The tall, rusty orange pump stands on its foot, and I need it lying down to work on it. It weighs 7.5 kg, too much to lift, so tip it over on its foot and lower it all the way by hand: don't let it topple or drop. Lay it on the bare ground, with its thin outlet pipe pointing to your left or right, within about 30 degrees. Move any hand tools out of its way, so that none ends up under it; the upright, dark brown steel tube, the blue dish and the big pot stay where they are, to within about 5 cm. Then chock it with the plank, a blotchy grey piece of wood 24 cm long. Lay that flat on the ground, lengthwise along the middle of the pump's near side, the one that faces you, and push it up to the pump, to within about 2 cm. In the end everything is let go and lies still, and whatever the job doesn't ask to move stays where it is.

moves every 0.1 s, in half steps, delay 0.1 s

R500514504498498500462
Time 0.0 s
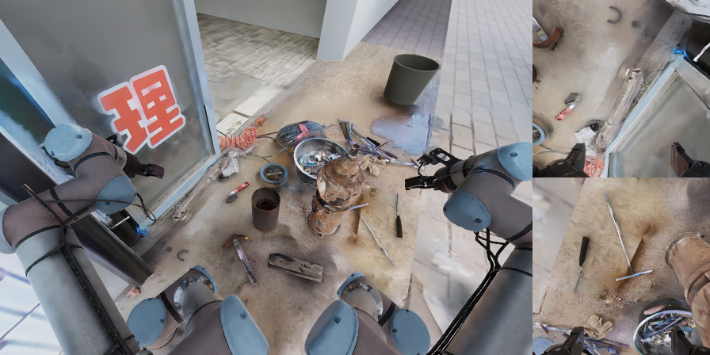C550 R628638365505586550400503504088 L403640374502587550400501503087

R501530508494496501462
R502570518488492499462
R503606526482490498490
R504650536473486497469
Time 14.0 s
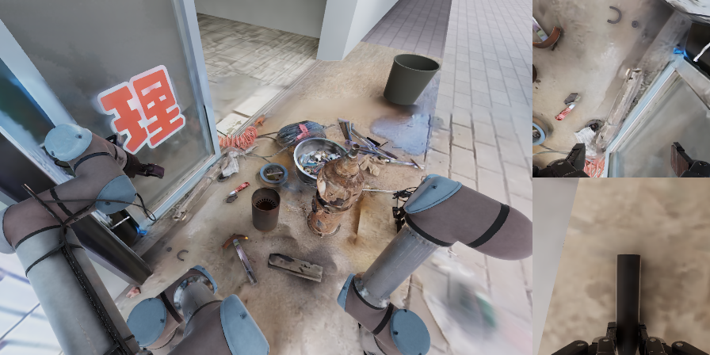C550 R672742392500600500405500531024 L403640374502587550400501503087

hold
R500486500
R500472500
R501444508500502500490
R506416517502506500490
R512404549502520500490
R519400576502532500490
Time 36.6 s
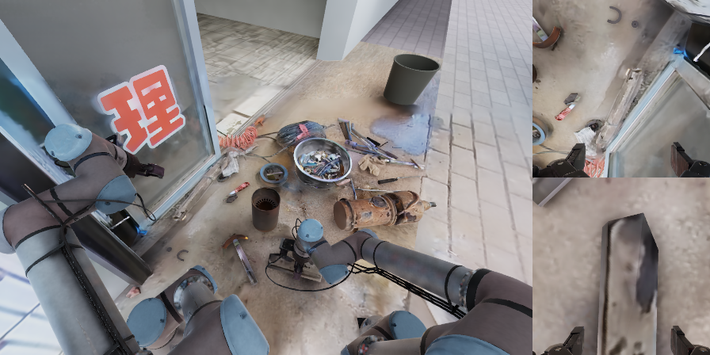C550 R538736333501600500529500596087 L403640374502587550400501503087

R500530500
R500532500
R500532500
R500534500
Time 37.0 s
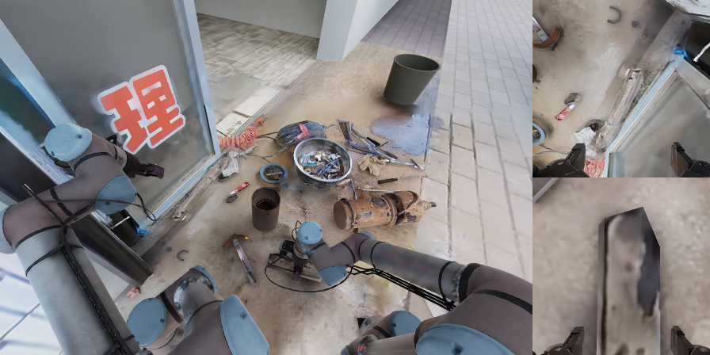C550 R538739333501600500530500595087 L403640374502587550400501503087

R500524500500500500460
R500516500500500500460
R500508500500500500460
hold
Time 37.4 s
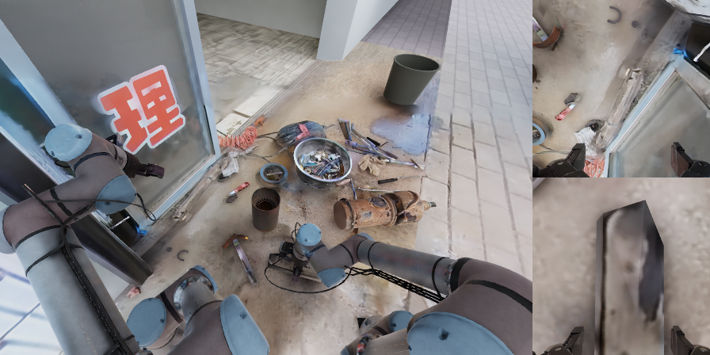C550 R538742333501600500530500595084 L403640374502587550400501503087

R500500500500500500460
R500500500500500502460
R500500500500500502460
R500486500500500502460
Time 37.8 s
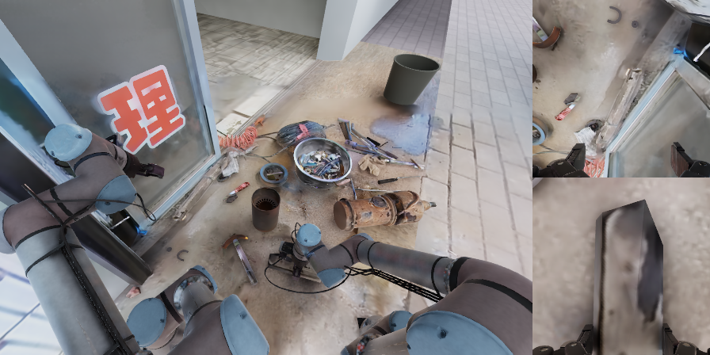C550 R538742333501600500530500595070 L403640374502587550400501503087

R500470500
R510440501
R521412504
R554396510502498500490
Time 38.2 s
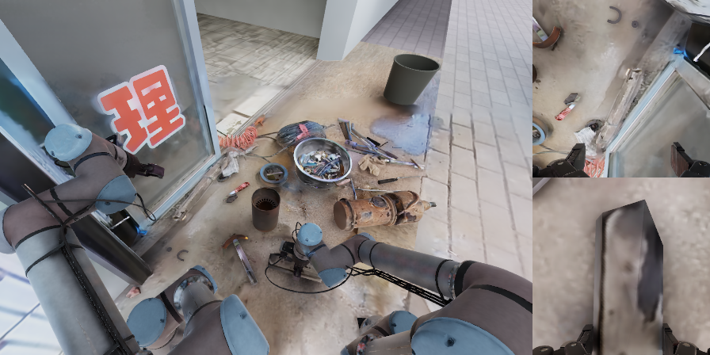C550 R538740333500600500530500595070 L403640374502587550400501503087

R584390514504494500490
R629406521508492499490
R666424527510490499490
R695442528512488497490
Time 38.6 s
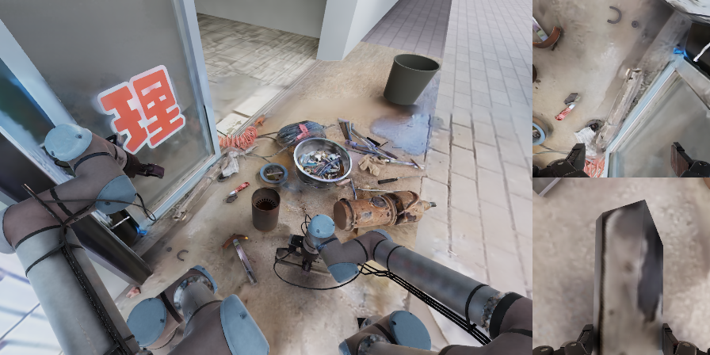C550 R547728335500600501529499596070 L403640374502587550400501503087

R711456528512486497490
R719462529512486497490
R721466528512486497490
R723468528514486498490
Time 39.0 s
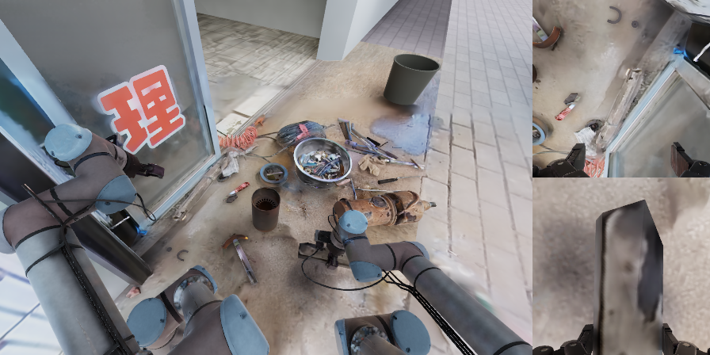C550 R572721339501600506523494597070 L403640374502587550400501503087

R723468528514486498490
R723468526514486498490
R725466526514486496490
R725466526514486496490
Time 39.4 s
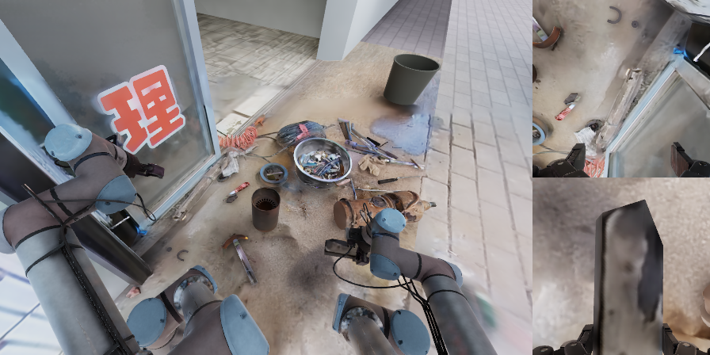C550 R598718343501599512518488598070 L403640374502587550400501503087

R725466528514486496490
R727464530514486496490
R727464530514484496490
R721472530512486497490
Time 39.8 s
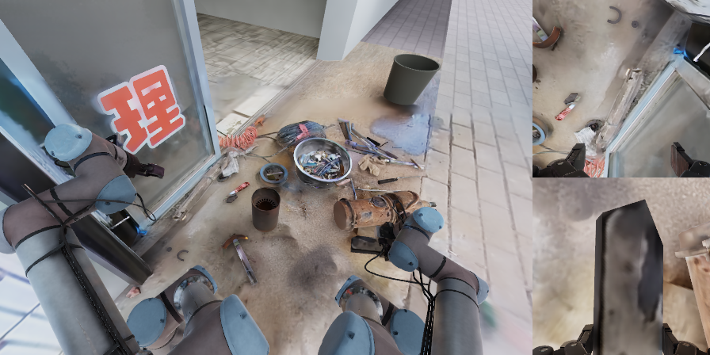C550 R625714347501599517512483598070 L403640374502587550400501503087

R713482531512486497490
R679518533510488499490
R649552537510490499490
R600596547508494499490
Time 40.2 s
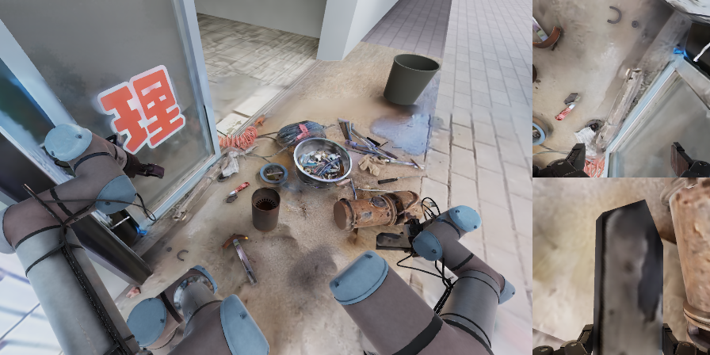C550 R650713351501598521506479598070 L403640374502587550400501503087

R561630555506496499490
R530638563
R506638570
R496612569
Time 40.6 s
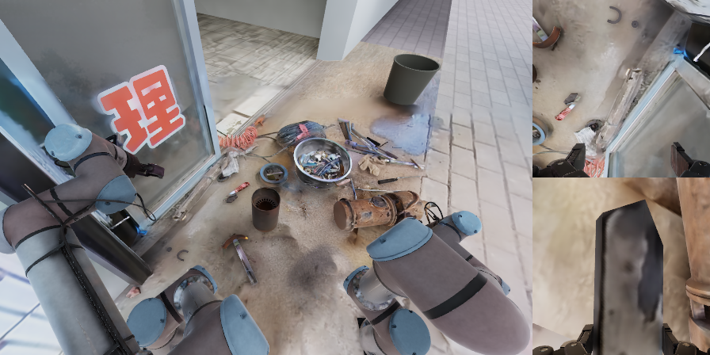C550 R659726357501597524504476597070 L403640374502587550400501503087

R491588563
R492560549
R494538537
R497520525
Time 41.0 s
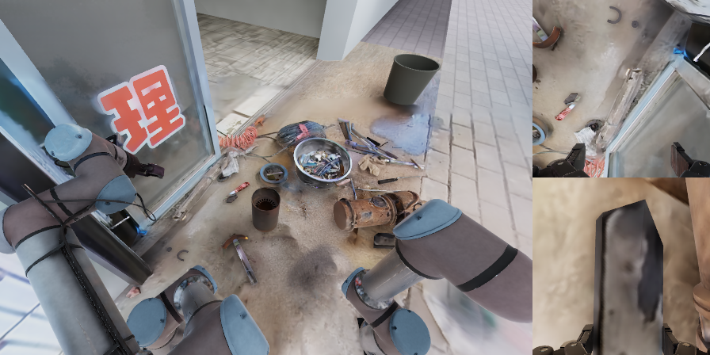C550 R658738364500597524504476597070 L403640374502587550400501503087

R500508514
R501502508
R502500504
R502498504
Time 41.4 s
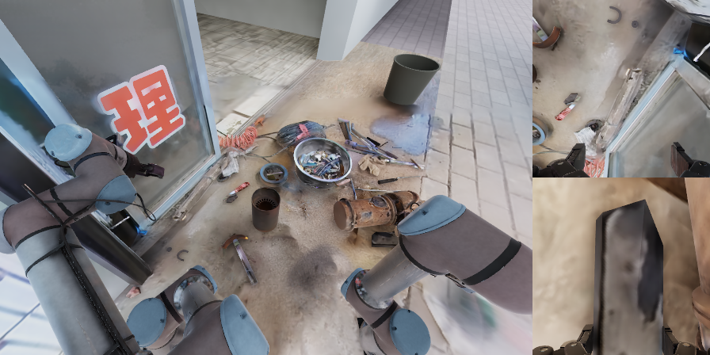C550 R658740366500597524504476597070 L403640374502587550400501503087

hold
hold
hold
hold
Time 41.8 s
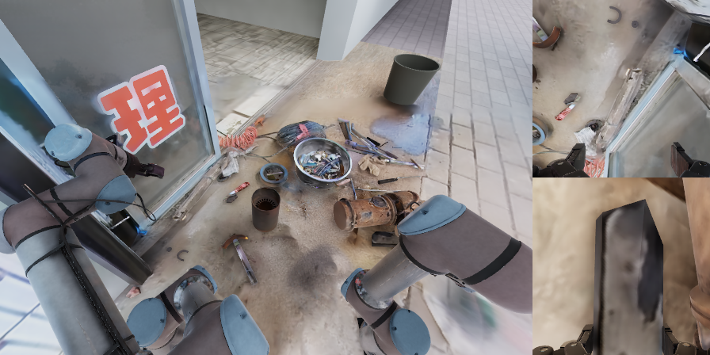C550 R658740367501597524504476597070 L403640374502587550400501503087

hold
R499500492
R499500488
R499500488500500500514
R499500490498500500511
R499490494498500500511
R500480496500500500511
